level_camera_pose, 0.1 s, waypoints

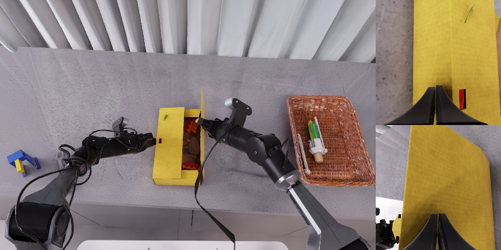R 57 676 379, -53 61 59, 75 67 -1, 0. L -117 803 387, 69 60 40, 66 -75 -2, 0. Camera 854, 0 87 49, 100 0 0
R514669345447561559575567499000 L471701347569560540566425498000

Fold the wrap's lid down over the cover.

R502667348448557563575566503000 L470700348569560541566425498000
